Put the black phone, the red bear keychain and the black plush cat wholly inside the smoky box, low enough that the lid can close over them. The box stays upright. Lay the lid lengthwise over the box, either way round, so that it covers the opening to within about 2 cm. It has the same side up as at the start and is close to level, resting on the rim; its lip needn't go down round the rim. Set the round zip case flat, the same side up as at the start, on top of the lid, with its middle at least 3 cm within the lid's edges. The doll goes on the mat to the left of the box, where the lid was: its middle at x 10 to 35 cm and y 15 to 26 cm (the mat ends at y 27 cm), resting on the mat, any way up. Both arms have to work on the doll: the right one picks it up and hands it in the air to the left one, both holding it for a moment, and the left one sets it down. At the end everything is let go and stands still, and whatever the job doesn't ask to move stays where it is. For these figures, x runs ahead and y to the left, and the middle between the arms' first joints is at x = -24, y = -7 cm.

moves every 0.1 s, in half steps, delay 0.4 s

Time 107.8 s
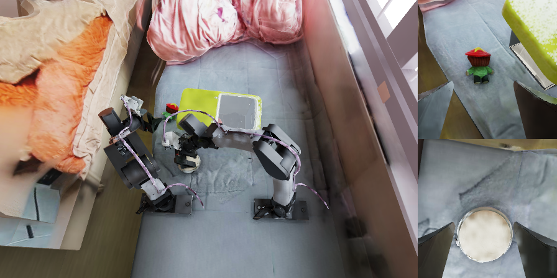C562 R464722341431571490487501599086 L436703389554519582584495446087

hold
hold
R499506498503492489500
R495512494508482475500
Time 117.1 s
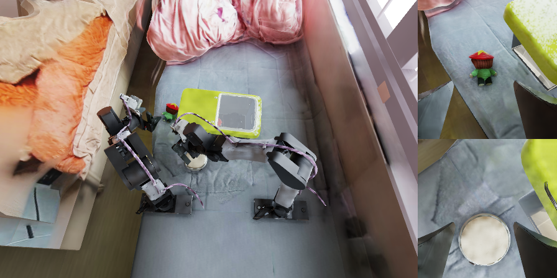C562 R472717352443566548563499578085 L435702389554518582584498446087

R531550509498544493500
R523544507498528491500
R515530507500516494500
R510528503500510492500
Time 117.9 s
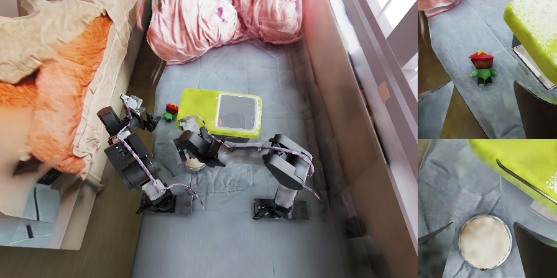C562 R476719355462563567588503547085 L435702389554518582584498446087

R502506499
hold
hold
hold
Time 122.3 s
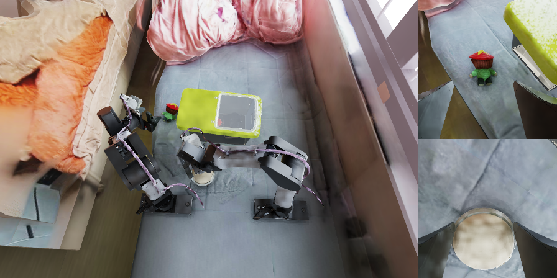C562 R484731336476586545587499549085 L435702389554518582584498446087

R512512489495498496490
R511512491495498496490
R511512493495498496490
R511512493495498496490
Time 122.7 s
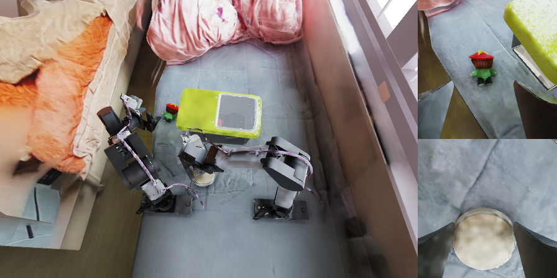C562 R485731335475586545587500549085 L435702389554518582584498446087

R509512492495498496490
R509512492495498496490
R509494492495498496490
R508478494495498496490
R505446497
R494416506
R478418516503498509490
R461426526509498517490
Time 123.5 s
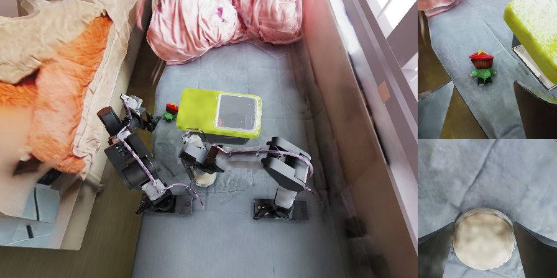C562 R486731334476587544587499549085 L435702389554518582584498446087

R467444526510500516490
R477456522509500511490
R477456522509500511490
R476456524509500511490
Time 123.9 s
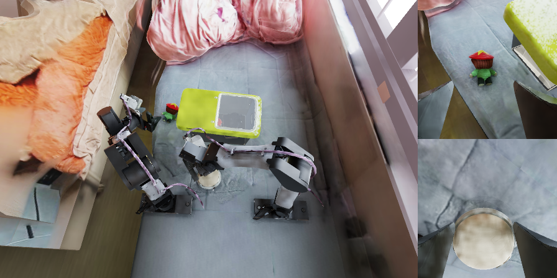C562 R490727331482591538587496550085 L435702389554518582584498446087

R481462521507500511490
R489474515506500506490
R497488510
R500498508
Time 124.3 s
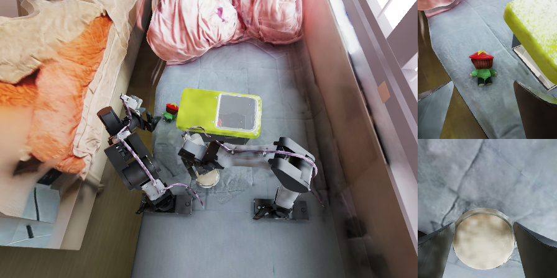C562 R488725332480590539586498550085 L435702389554518582584498446087

R502500507
R501500504
R501500504
hold
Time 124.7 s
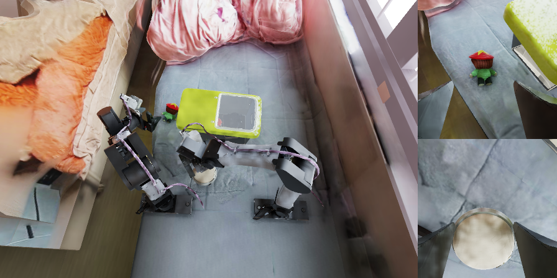C562 R486721333476588541586500551085 L435702389554518582584498446087

hold
hold
hold
hold
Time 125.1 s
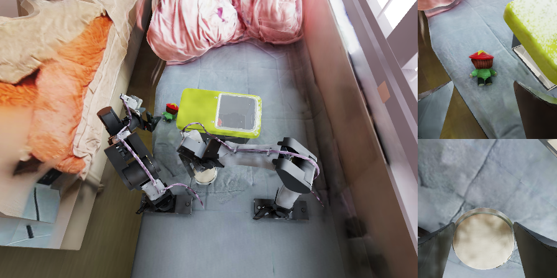C562 R486721334477588542586499551085 L435702389554518582584498446087

R513464519497492497490
R526426539492482493490
R530396553491474495490
R524384553490466499490
R522386544490460499490
R522392544490458499490
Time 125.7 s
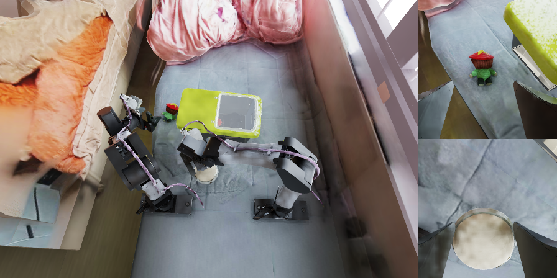C562 R489719336479589540586497551085 L435702389554518582584498446087

R522400544489456501490
R519410548489456501490
R520446550489458501490
R519474554491460503490
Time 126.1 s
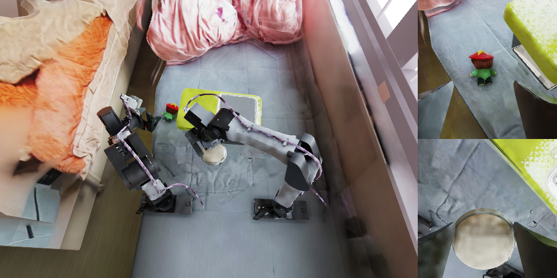C562 R495701346479591535582496558085 L435702389554518582584498446087

R522492551491462502490
R524506553491464503490
R524512558493464504490
R528518561492466506490
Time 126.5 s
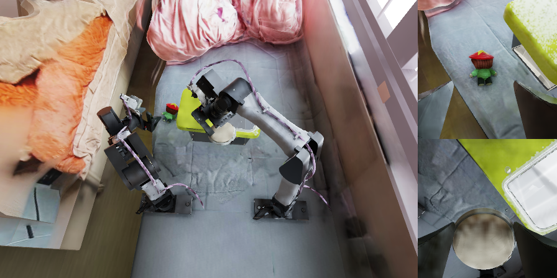C562 R502680357473591531571497570085 L435702389554518582584498446087

R528522561492466506490
R525522562493466508490
R523522561495466509490
R521536561497468511490
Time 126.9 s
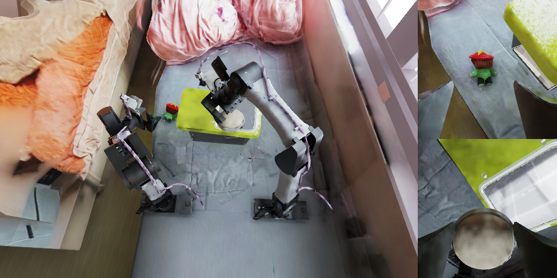C562 R509677367469591528563498577085 L435702389554518582584498446087

R520550558498468512490
R517556555498470512490
R504570535495474511490
R493584515491478508490
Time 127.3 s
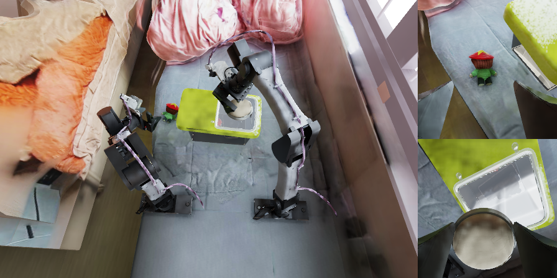C562 R518677381464590524554498584085 L435702389554518582584498446087

R485588495488484507490
R486578483486488504490
R489548482488492505490
R489524480492494506490
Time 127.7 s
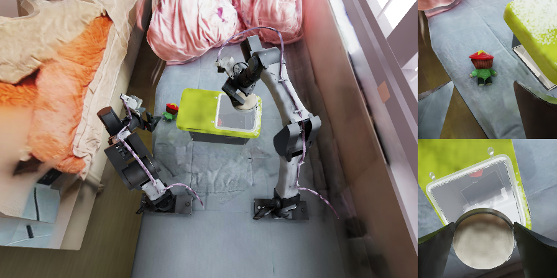C562 R524680391459587526546495588085 L435702389554518582584498446087

R488512484493494508490
R489510482491494508490
R489510482492496506514
R489510482492496506500
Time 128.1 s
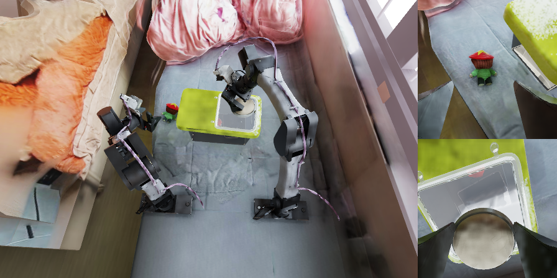C562 R523691392458588522542497591085 L435702389554518582584498446087

R483498487493496504500
R477482493494498505500
R482444497
R485420500502500507500
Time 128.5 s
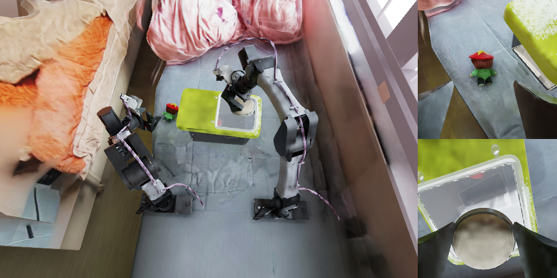C562 R523692392457588522541498591085 L435702389554518582584498446087

R501424475506500514500
R517438451506500521500
R534440423506500523500
R543424413511500526500
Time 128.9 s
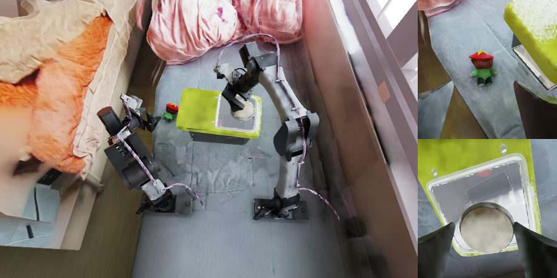C562 R523687389456588518540501591085 L435702389554518582584498446087

R524446440510498522500
R504478474504496514500
R492510498496496505500
R494524506491496502500
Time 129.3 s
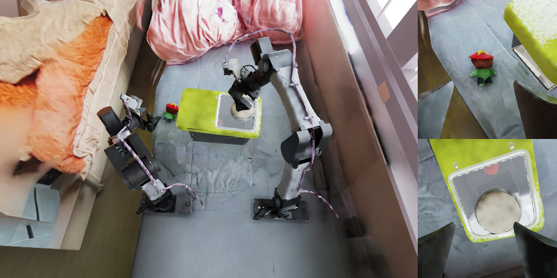C562 R527673380448582522541501591085 L435702389554518582584498446087

R495522509492498500500
R495522509494498500500
R497518510494500498500
R498512506
